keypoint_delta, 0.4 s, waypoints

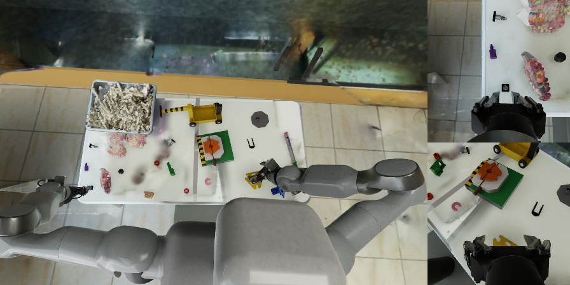R 216 1260 275, -30 91 29, 70 0 71, 89. L -620 1329 195, 0 97 26, 100 1 -1, 30. Camera 1388, 1 95 31, 100 -1 0

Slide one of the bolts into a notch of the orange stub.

R500500500 L500531510505500502496500502
